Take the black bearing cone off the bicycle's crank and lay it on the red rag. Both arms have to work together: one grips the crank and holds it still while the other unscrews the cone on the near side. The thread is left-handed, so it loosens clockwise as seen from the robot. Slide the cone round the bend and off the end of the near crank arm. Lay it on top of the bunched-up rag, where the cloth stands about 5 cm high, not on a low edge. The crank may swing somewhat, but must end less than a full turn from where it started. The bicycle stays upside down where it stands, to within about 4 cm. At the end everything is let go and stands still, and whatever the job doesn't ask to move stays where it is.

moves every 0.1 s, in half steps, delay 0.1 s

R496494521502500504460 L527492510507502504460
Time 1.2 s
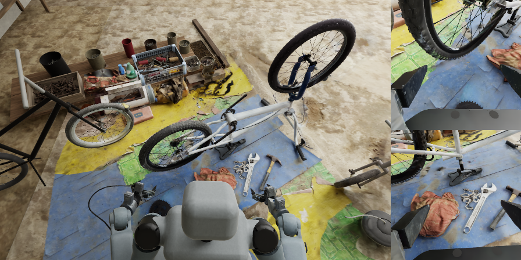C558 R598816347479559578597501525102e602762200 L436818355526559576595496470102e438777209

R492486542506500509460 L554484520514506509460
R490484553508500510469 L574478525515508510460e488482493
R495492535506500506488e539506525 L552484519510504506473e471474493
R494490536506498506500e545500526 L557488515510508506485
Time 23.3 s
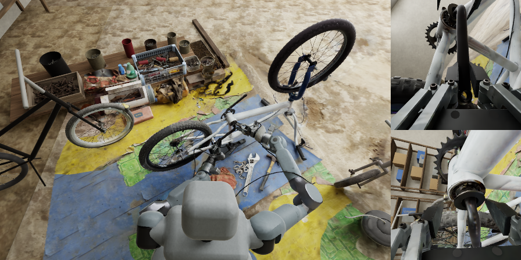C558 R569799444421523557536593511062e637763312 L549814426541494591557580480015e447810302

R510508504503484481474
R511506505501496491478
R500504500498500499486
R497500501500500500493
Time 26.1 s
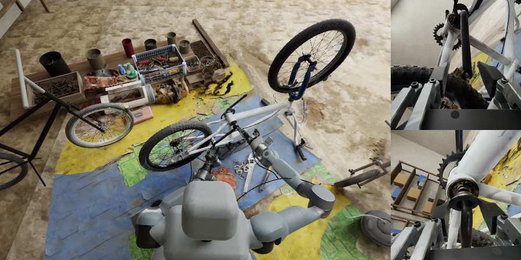C558 R572800441443514581545588517043e645751305 L542813414542494591557580479044e436809295

R494502491508514503504 L475476461
R495500492507514504500 L473470464
R498498496510518504490 L464462460
R493502493510520504490 L458456454
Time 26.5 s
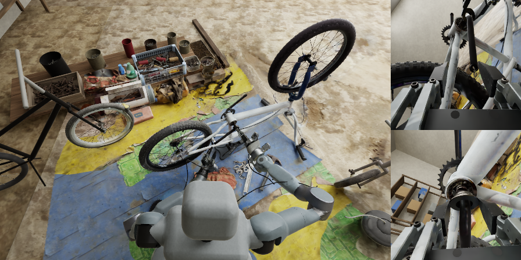C558 R573800439456506590546587516043e645755303 L535808404542494591557579479044e427807287

R492502495507512504504e492530495 L472464470
R492502495507512504500e489534495 L472462473e475490468
R501500498510520504490 L463456469e470484462
R493502493511520505490 L456448465
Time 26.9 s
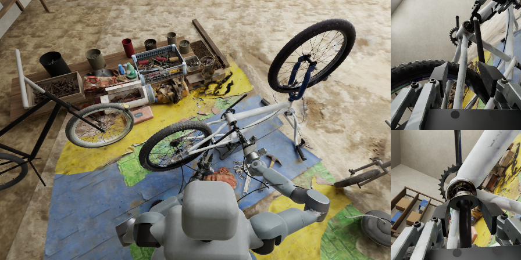C558 R573801438467500595545588516043e643760302 L529801396542494591557579479044e419803281

R492502495508512503504 L470460476
R493502496508514503500 L472458477
R498498496510520504490e474550496 L465452473
R490504494510520504490e468562491 L458442469e464472463
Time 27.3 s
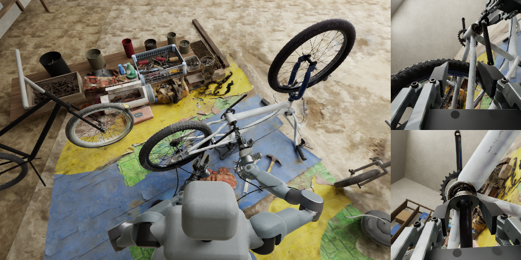C558 R572801437480493598546587516043e639767303 L522792390542494591557580479044e412799276

R498502496507514504504 L471456479e481484467
R500504496510520504500 L485478493
R500502496517530503490 L494494501
R493512489506532499490e392638424 L496500502
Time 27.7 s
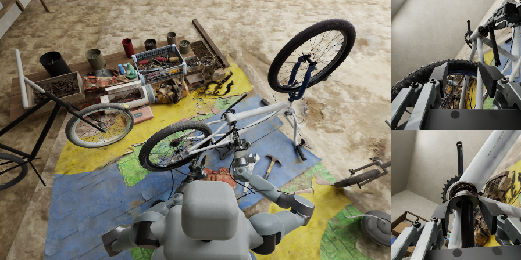C558 R571801436494485599547587516043e631780300 L518786386542494591557579479044e408796271

R495514485495528490504e412592442 L496500502
R480518480487518487500 L495498504e510506488
R467524477484514485490 L497498505e511508486
R451526473490508486490e452534482 L498500503
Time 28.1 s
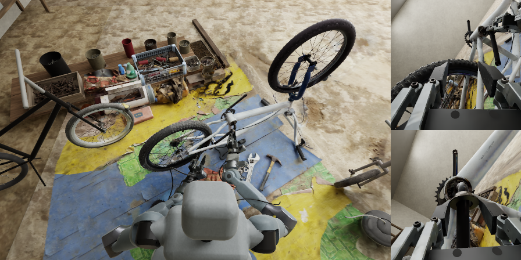C558 R568804433510489599557582504043e615799290 L518786386542494591557579479044e409796270

R439534469493504493504e438544470
R453534473493504496500
R458528476497502498490
R452530472e434536458
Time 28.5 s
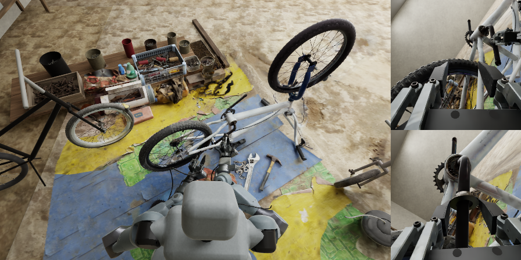C558 R557809428513493599561579497043e605805286 L518786386542493591557579480044e409797269

R441542465498500499504e417542445 Le513508482
R447546464499502502490 Le515508481
R451542469499502502460
R453540473498502499460e430520458
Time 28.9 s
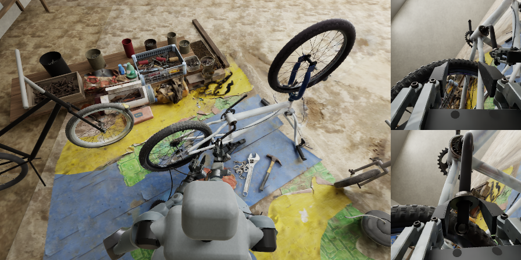C558 R546815422513492599561579498043e593811279 L518786386542493591557579479044e411798268

R448542470498500499460e421520450
R454544468
R457540470
R471534463483496501490 Le512506484
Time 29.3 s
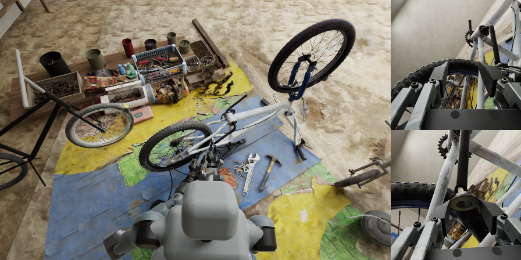C558 R535822416513493599561579498043e581814272 L518786386542493591557579480044e411798267

R488530452465492504490e505496439 Le512506484
R507512448464492505490e521492437
R515504450467494507490
R520512453465494506490
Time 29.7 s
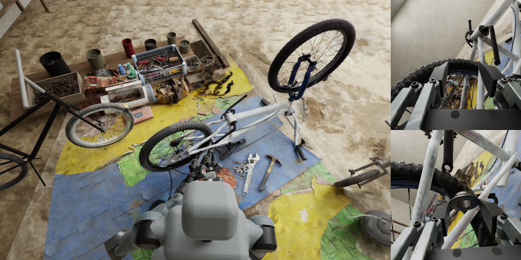C558 R533829407508517598560578482043e583813263 L518786386541493591557579480044e412798266

R517514454465494506490
R520516458465492506490e554486501
R521518459465492506490e556486512 Le511506486
R521516463467492503490 Le512506484
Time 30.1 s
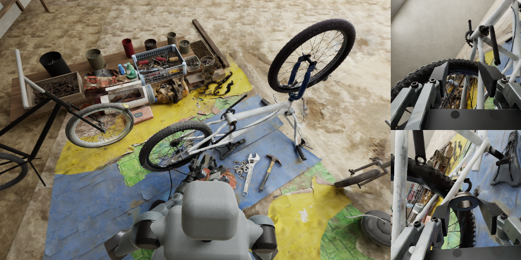C558 R537836397501544590558573463043e591811260 L518786386542493591557580480044e412798265

R519518467466492505490
R525524468465492504490
R525524471465494504490
R524528473466494505490
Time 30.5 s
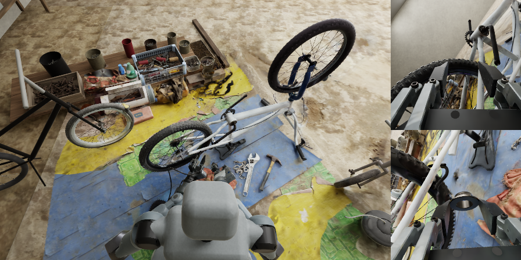C558 R540842389494567574559562448043e597809263 L518786386542493591557579479044e413799264

R523532474466494505490
R527538477465494504490
R525540480465494504490
R528546482463494503490 Le510504488
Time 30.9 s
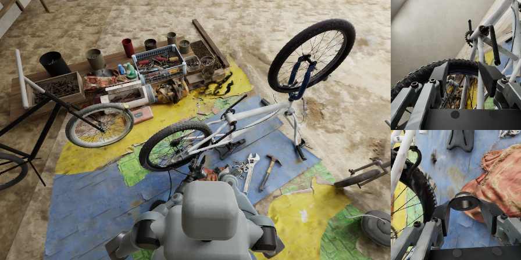C558 R542849383486584553560549437043e599809268 L518786386542493591557579480044e414799263

R525548483463494503490 Le511504486
R522550488463494503490
R517552487462494504490e524486570
R516556489462494504490e532478577
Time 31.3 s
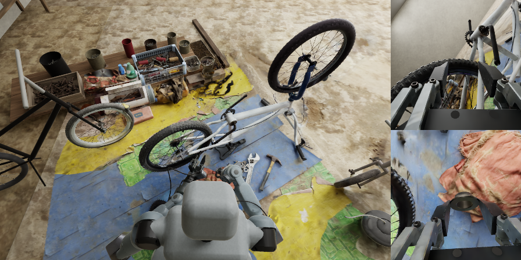C558 R545859378480594526563533429043e599809279 L518786386542493591557579479044e415800262

R524558492462494500490
R516556494464494501490
R515548495471494501490e536460577
R517540496477496499490e526466564
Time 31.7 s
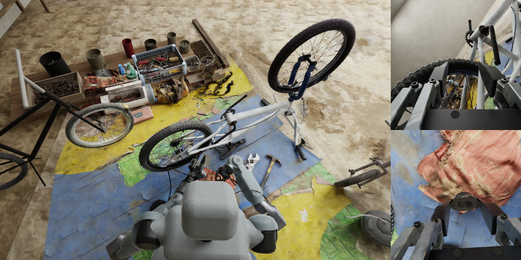C558 R546868377476597503565518427043e604804293 L518786386542493591557579480044e415800262

R513526499487498499490
R509520501488498500490 Le509504489
R504520498486498500490e511478538 Le509504489
R503520499488500500490e515472543
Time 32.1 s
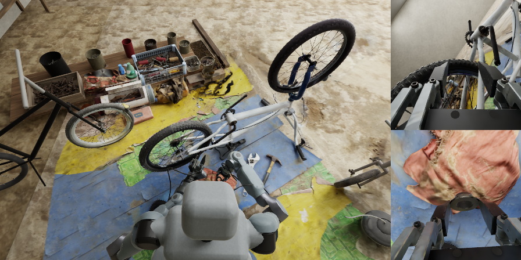C558 R547874376475596489568509427043e607799303 L518786386542493591557580480044e416800261

R512520500489498498490
R508518498488498500490
R504518500490500501490e506478532
R503516499490500501490e512474534
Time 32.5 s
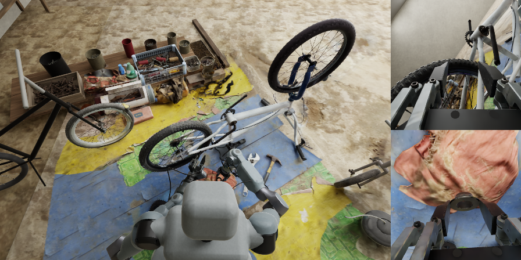C558 R547877376474595481569504427043e608796310 L518786386542493591557579480044e416800261

R513514499493498496490
R507508500
R501504498
hold
